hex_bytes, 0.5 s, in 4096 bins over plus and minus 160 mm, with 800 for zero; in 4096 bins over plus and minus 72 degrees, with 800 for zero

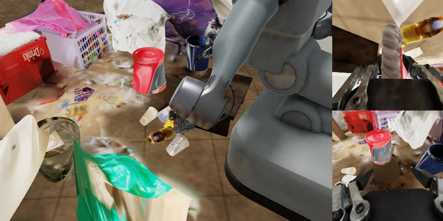R 159 716 1378, -71 60 38, 47 -1 88, 101. L 54 846 1043, -7 78 62, -99 2 -13, 51. Camera 928, 0 61 79, 100 0 0

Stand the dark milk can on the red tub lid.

80080080080080080000034B9326BF86579D850982
